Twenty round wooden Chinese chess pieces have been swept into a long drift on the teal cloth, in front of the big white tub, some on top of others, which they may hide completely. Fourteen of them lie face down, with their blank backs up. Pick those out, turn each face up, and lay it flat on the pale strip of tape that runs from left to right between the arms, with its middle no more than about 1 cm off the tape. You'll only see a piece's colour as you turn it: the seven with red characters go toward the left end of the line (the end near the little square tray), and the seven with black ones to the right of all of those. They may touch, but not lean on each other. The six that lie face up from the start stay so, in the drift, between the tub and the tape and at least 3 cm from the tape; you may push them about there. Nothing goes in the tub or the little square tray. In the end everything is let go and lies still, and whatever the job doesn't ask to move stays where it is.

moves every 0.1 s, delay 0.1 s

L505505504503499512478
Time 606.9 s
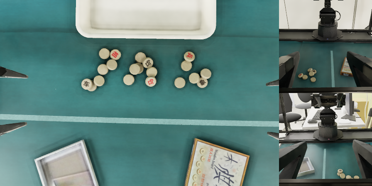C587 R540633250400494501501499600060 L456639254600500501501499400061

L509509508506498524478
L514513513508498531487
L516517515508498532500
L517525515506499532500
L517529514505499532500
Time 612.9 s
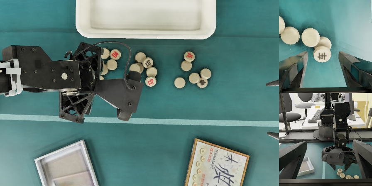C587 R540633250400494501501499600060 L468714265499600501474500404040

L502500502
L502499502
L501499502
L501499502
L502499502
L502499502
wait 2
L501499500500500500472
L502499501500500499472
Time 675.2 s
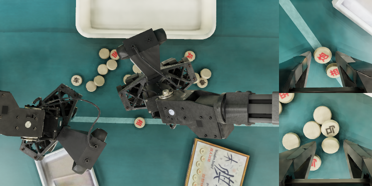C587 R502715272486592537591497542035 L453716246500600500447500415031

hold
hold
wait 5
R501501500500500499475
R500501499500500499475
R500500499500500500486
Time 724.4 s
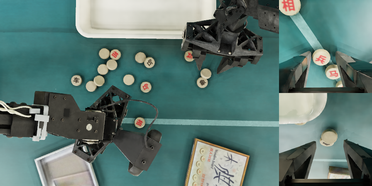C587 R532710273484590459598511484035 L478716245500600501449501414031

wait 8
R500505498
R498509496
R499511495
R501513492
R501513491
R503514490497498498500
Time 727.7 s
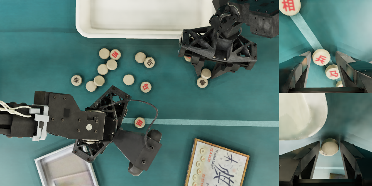C587 R531716271484589458598511484021 L478716245500600501449501414031

R500500500501500500490
R500499500501500500490
R499499500500500500490
R502490505 L500488500
R504480509 L500477500
R498473507512498509490 L501478500
R490471506524497518490 L503486500
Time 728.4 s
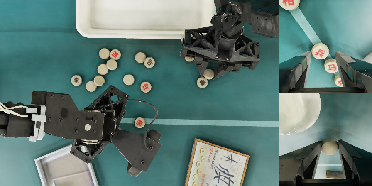C587 R533712271483590460598512486021 L477712245499600501449500414031

R485472498530494523490 L506483500499502487514
R483473491531491524490 L508474499498505476514
R480473488530489526490 L507469500498507469508
R478473487529488528490 L505470499499507468500
R475472485528488529490 L504472500500506467500
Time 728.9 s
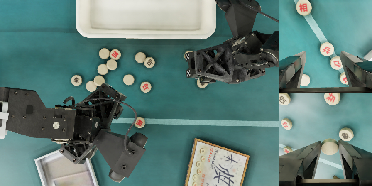C587 R525701268452588497587548512021 L480701245532595498446516418044

R473473482526488529490 L504474500500506467500
R475476485523491524490 L505476499501507468500
R479481486515492521490 L503485499501504479500
R476480483515489523490 L503487499500503479500
R468476475519485529490 L505486499501504475500
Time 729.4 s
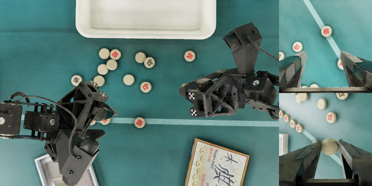C587 R516692261424564513563567540021 L483691244568573494451539422044

R464476467521483532490 L507483498502505470500
R465479466518486532490 L509484500503503468500
R466480469516487533490 L509485501503501468500
R472485475513490528490 L510491501504498468500
R477485480509492525490 L511495499505497469500
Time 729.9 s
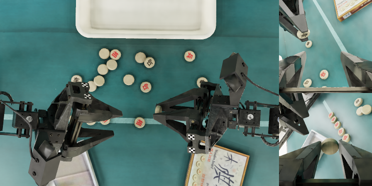C587 R501685248402520506519571567021 L488682244595532493474563427044

R482486486506495519490 L511499499504496471500
R486490490504496514490 L511500500504496474500
R491493494502498508490 L510503500502498484500
R494494496502499505490 L511502500501499493500
R496495497501499503490 L510503500
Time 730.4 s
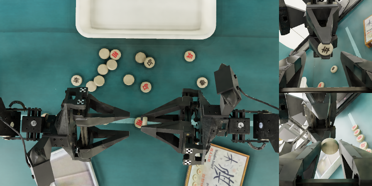C587 R497682244400503502504570572021 L493680243600500497498570429044

R497496498 L509503499
R496495499 L509505501
R496494499 L511505501
R497496499 L511504501
R499498499 L511505501
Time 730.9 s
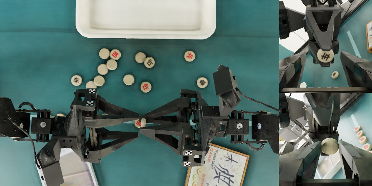C587 R496681244400502502502570572021 L497680243600499497499570429044

L507505502
L504505504
L501505503
L501505504
L501504503
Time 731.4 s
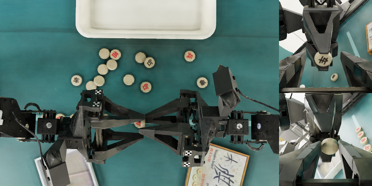C587 R496681244400501501502569572021 L498681243600500497498570429044

L501501501
L500500500
hold
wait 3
L500499500500500500467
L500499500500500500467
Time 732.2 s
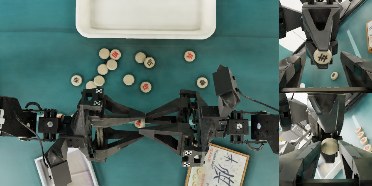C587 R496681244400501501502569572021 L499681243600500498498571429032

L499500499500500500479
L500499499500500500490
L500500499500500500490
L499501501500500500490
R500499501500500500515
R500500500500500500515
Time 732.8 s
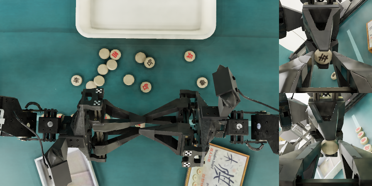C587 R496681244400501501502569572025 L499681243600500498499571429021

R500500500500500500511
hold
hold
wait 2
R515500500 L498501500
R530500500 L496501500
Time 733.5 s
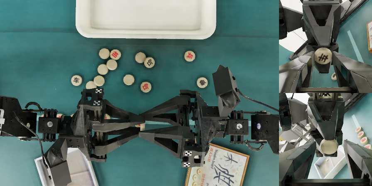C587 R497681244400501501502569572035 L499681243600499498499571429021

R548500483500493500509 L497504499495501512490
R558499466500486500509 L500506500490502524490
R557499447499479500505 L502506502487501530490
R553500437499476500500 L504505503486500531490
R551501432500474499500 L507505503486497531490
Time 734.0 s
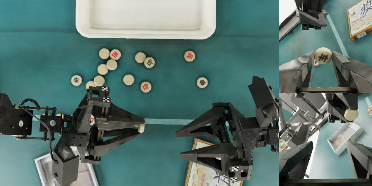C587 R518681229402500482487569571044 L498686243594533493475556421021

R550501432500472499500 L508505502488495531490
R534502457500482499500 L509505502490492531490
R517503483500492499500 L509504502491490531490
R507503498 L510505502491488531490
R504504501 L509509503492487532490
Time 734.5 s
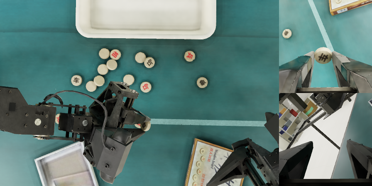C587 R530680211409499458469568566044 L501692243567574495465526410021

R504504502 L510510503493486531490
R504504502 L509511503494485531490
R503504501 L509511503496484531490
R502503500 L509510502497484531490
L509511502499485527490
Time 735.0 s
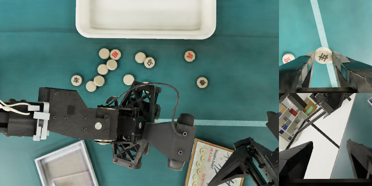C587 R531681211409500458470569566044 L503700244524597499480504402021

L509512503500486523490
L509514503500491513490
L510515503500496504490
L509511502
L507507502
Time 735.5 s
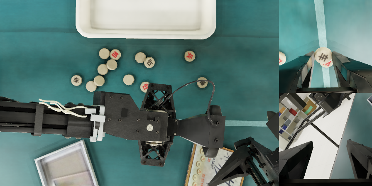C587 R531681212409500458470569566044 L505710245503600501491501400021

L507503501500499499490
L505504501
L504503501500499500490
L504502501
L503501500500499500490
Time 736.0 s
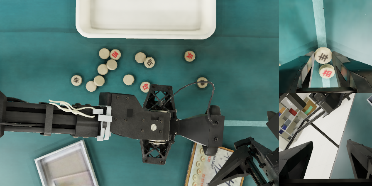C587 R531681211409500458470569566044 L505715245501600501491501400021

L503500501
L503499501500499500490
L503500501
L502500500500499500514
L502499500500499500511
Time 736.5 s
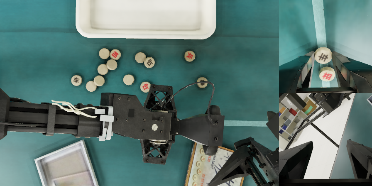C587 R531681211409500458470569566044 L505716245501600501491501400025

L502498500500499500507
L502498499
hold
L501499498
L502498499
L502499498
L502499498
L501499498
L502499498
L501499498
L502498498
L502499498
L501499499
L502499499
L501498499
L502499498
L502499498
L501498498
L502499498
L502487498
L502474498
L487459507499493499505
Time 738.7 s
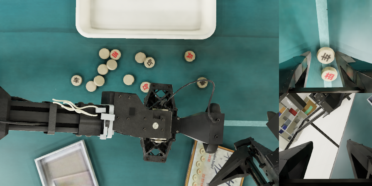C587 R531681211409500458470569566044 L504716246498600501492501400031

L474444515499487497505
L458451526500483495500
L446468533500481496500
L445486534500481497500
L449496531500482497500
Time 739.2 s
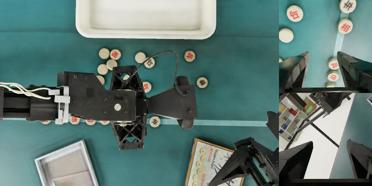C587 R531681211409500458470569566044 L486703256500600501515501401036

L458504524500484497500
L466509519500486498500
L478509513500490498500
L486508510500492498500
L492505506500495498500
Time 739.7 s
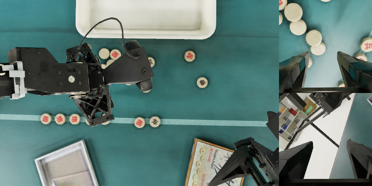C587 R531681211409500458470569566044 L472709264502600501534500406036

L495502504500497499500
L498498502
L499497501
L500496501
L499496501
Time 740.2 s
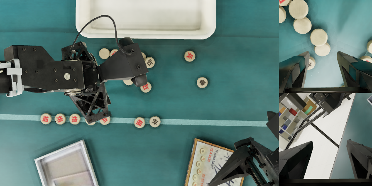C587 R531681211409500458470569566044 L471710264502600501536500407036

L499496501
L499496501
L500496501
L500497500
L501498500
L500499501
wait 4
L499506499
L499510499500500502500
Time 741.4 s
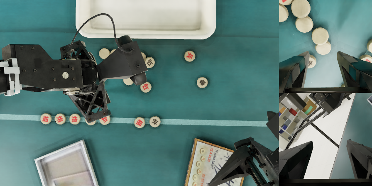C587 R531681211409500458470569566044 L471710265503600501536500407036

L499513499
L498515499499500503500
L499514499
L499512499
L499512499500501502500
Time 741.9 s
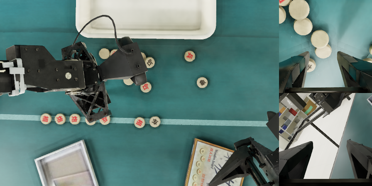C587 R531681211409500458470569566044 L471713265502600500537500407036

L498513499
L498513499
L498511499
L498508499
L498506499
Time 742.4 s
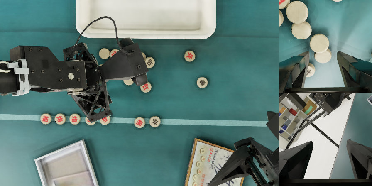C587 R531681211409500458470569566044 L471715265502600500537500407036

L499507499
L497507499
L498506499
L498505499
L499503499
hold
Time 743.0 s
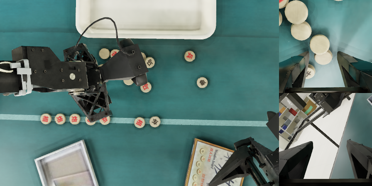C587 R531681211409500458470569566044 L470716264500600500537500407036

hold
L500501499500500501475
L499501499500500501475
L500501500500500501486
L500501500500500501491
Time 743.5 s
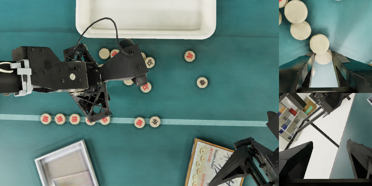C587 R531681211409500458470569566044 L470716264500600500537500407021

L501501499500500501491
L501501499500500501491
L500500499
L498499499
L498497499
L497496498
L498487498
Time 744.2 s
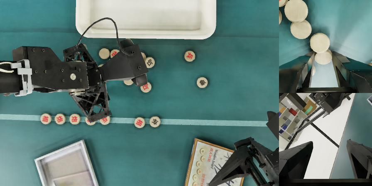C587 R531681211409500458470569566044 L470716264499600500536501407021

L498480498
L505471495502508487490
L511467493503517476490
L517466490506522469490
L519467488507523468490
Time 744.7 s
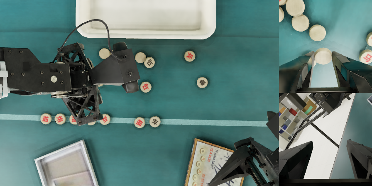C587 R531681211409500458470569566044 L471707263518598503521499402021

L522469485509523468490
L523470485510522468490
L524471483511522468490
L525471483512522468490
R486499521500509500500 L526472482513520467490
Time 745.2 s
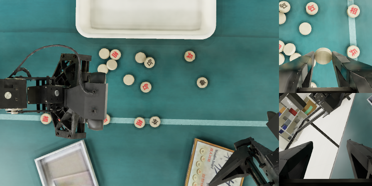C587 R531681211409500458470569566044 L480696257562579502486514402021

R471498541499517500500 L527472482513518467490
R462497557499523500500 L526474481515517467490
R460496561500524500500 L526477481516515467490
R462496554500521501500 L525481481517511468490
R463496547500519501500 L524483481518508468490
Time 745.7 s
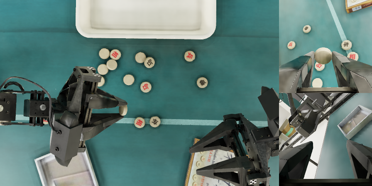C587 R518681232401502485491570571044 L492685249592540497477547415021

R465497535501514501500 L521485483516504470490
R468497526501510501500 L517487486514502472490
R473497516501507501500 L513490490510500478490
R478497509501504501500 L512488493507500481490
R482497505 L509491496504500489490
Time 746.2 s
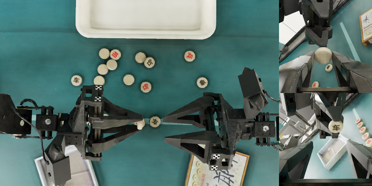C587 R506681242400502500501570572044 L498682244600505497495570429021

R484496503 L505493497501500494490
R486496503 L504495498499500497490
R488496503 L503495497
R487495503 L503494497
R486496503 L503495497
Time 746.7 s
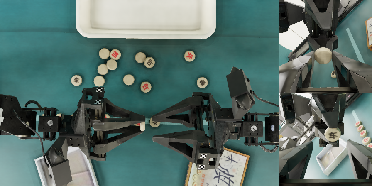C587 R502681242400502500502570572044 L499681243600501498497571430021

R485495503 L503496499
R486496503 L502497499
R489495503
R493494502
R495495502
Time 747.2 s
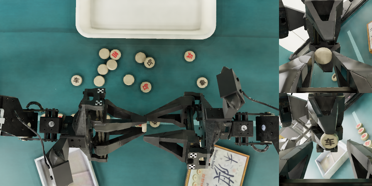C587 R498682242400502500502570572044 L499680243600500498498571429021

R496495503
R496495503
R496495502
R496495503
R497496501
R499498501
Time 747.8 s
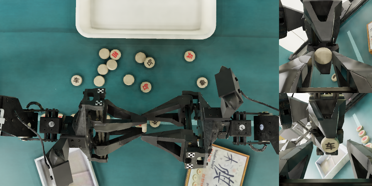C587 R497681243400501501501569572044 L499680243600500497498571429021

hold
hold
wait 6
R500499501499501500467
R500498500500500501467
R500499500500500500479
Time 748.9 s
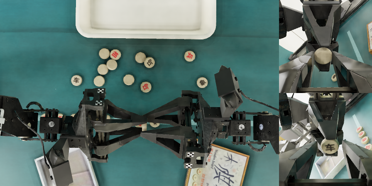C587 R497681243400501501502569572021 L499680243600500497498571429021

R500499500500500500490
R500499500500500500490
R500499500500500500490
L500500500501499500516
L500500500500499500516
L500501500500500500511
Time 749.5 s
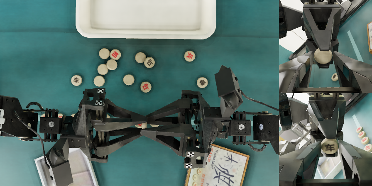C587 R497680243400501501501569572021 L499680243600500498499570429034

hold
hold
hold
hold
R502500499 L485500501
R504501500 L470500501
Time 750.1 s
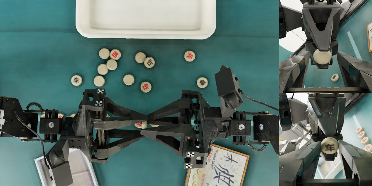C587 R497680243400501501501569572021 L499680243600499498499570429035

R513504500503498488490 L470503508493499512500
R522508500506496476490 L478506514485499523500
R529512500508494468490 L484511520480496530500
R533517500508493466490 L484517526479493532500
R537520501508493465490 L484520526478490532500
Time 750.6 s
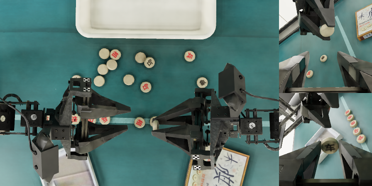C587 R505682243405532496517560578021 L490681248596528498483551415035

R539521501508494465490 L485520525479487531500
R541523502508495465490 L488518526480483529500
R535519504508497469490 L488518525481482529500
R525513501506496478490 L493512516488488519500
R526513497503495478490 L494512516490487518500
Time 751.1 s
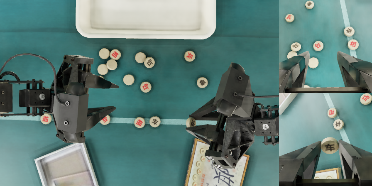C587 R522690244431572497533535587021 L485690258575566503491516402035

R532516496502495476490 L492516519487483522500
R536518497503494475490 L490521523485477526500
R537519498504493476490 L489525523484475528500
R535520498505493473490 L489527521486475529500
R534520498505492470490 L489527519487475529500
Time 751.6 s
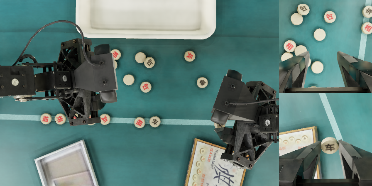C587 R538697244462592496535518592021 L481697267546589506520496402035

R535523497504492473490 L490526517488474529500
R536526498503494478490 L489526516489474529500
R530525498502496483490 L491523513492478524500
R528527498501498485490 L492520510494483520500
R521524498501499488490 L495515506497490512500
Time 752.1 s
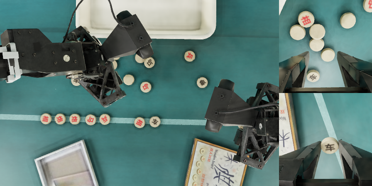C587 R550705244490599498531505595021 L477707272508600502555497417035

R515520498501499491490 L496511505499495506500
R511519499500500493490 L498506503499498503500
R508519499500500494490 L498504503
R507518499500500494490 L499502503
R506517499500501495490 L498503502
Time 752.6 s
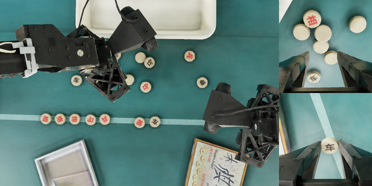C587 R553711244497600499530502595021 L477709273504600501559499419035

R504515499500501496490 L498503501
R504513499500501497490 L498502502
R506512499500501496490 L499501502
R506511499500500496490 L499501502
R506509500500501497514
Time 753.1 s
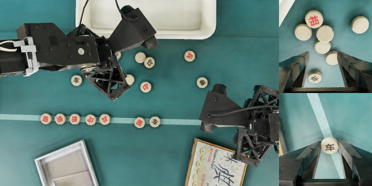C587 R553715243499600499530502595021 L476710274502600501559499419035

R505507499500501497511
R506506499500501497507
R507506499500501497500
R505506499500501497500
R506505499500501497500
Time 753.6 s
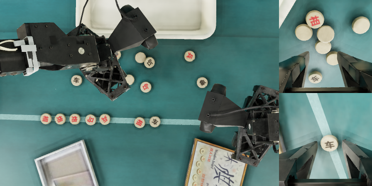C587 R553716243500600499530501595032 L476710274502600500559499419035

R504503500
R502501499
R501501499
hold
hold
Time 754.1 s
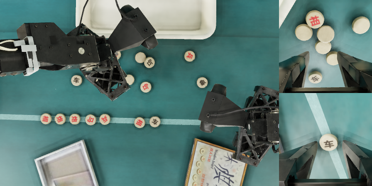C587 R554716243501600499531501595032 L476710274502600500559499419036

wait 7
L500505499
L501509500
L500511500
L499511500
L498510500500500502500
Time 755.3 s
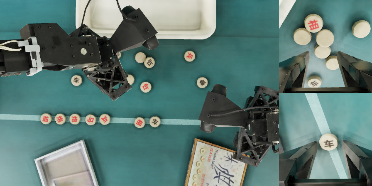C587 R554716243501600499531501595032 L477712274503600501559499419036

L497510500
L498510499
L499508499
L499506499
L498503499
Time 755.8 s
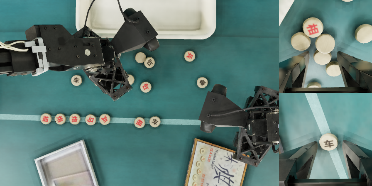C587 R554716243501600499531501595032 L477716274501600500559499419036

L498502499
L498502499
L498502499
L498501500
L497502499
hold
L497502499
L498501500500500501475
L498501500500500501475
L498501499500500501486
